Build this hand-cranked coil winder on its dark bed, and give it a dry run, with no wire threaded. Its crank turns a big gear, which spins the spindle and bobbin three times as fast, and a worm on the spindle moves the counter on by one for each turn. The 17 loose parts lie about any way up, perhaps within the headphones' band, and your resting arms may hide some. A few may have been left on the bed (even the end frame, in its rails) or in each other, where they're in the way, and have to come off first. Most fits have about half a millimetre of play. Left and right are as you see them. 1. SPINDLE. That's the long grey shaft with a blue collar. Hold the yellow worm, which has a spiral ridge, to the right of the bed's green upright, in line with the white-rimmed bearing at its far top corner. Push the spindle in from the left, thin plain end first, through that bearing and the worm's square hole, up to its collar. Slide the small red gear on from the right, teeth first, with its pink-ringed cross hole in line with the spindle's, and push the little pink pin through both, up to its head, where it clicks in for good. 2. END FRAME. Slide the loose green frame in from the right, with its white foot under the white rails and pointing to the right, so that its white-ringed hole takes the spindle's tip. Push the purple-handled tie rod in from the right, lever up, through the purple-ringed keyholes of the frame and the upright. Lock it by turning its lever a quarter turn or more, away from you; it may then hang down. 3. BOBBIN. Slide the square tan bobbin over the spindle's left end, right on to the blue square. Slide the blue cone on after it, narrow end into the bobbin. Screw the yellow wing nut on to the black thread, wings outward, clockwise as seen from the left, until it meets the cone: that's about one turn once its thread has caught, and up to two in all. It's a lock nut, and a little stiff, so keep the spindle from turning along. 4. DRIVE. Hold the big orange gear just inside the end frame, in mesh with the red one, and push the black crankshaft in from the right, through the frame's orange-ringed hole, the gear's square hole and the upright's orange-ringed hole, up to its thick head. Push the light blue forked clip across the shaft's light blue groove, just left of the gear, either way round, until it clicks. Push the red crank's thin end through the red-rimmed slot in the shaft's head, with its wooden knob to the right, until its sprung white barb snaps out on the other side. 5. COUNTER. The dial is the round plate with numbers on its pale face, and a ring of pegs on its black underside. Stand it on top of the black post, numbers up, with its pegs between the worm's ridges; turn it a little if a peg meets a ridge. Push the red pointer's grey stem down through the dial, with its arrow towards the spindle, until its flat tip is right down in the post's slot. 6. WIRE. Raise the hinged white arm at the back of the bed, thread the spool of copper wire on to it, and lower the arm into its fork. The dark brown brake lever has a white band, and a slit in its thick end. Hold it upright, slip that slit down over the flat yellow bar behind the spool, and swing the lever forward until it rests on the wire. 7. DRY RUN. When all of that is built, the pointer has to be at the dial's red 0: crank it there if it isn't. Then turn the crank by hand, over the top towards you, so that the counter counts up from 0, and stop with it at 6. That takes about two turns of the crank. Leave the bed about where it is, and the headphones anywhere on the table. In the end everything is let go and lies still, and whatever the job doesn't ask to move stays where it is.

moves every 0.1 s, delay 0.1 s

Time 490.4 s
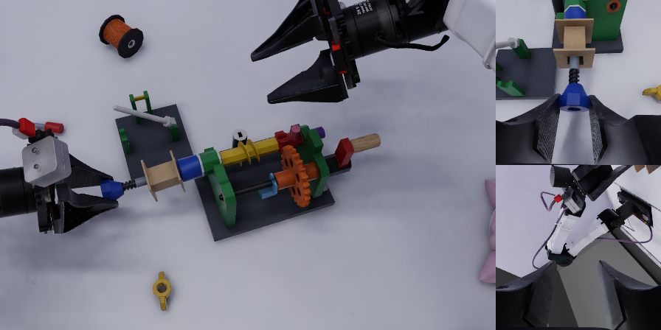C562 R511610336408537487538581455045 L466655322591526532532504405030

L500497500
L500497500
L501497500
L501497501
L501497501
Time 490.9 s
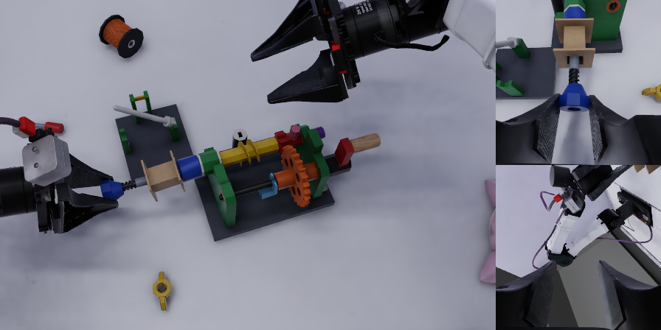C562 R511610336408537487538581455045 L466655322591526532532503405030

L500497501
L502497502
L503497502
L505497503
L505497504
L505497504
L505497504
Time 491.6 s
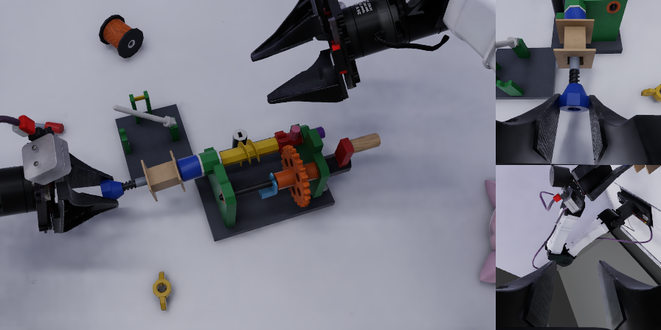C562 R511610336408537487538581455045 L466655322591526532532502405030

L504498503
L503499503
L504499504
L506499504
L500500500500500500490
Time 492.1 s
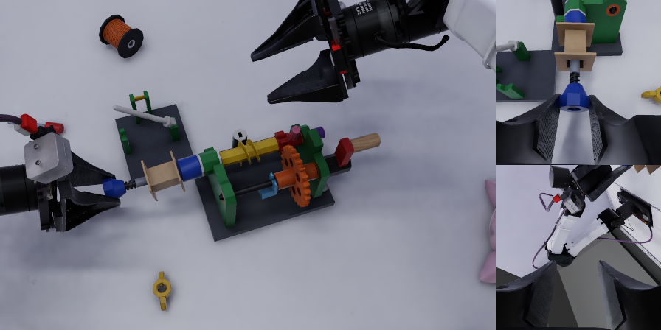C562 R511610336408537487538581455045 L467655322591526532532502405030

L500500500
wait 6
L502500500
L504500500
L506500501
L507500502
L509500503501499500490
L510500504
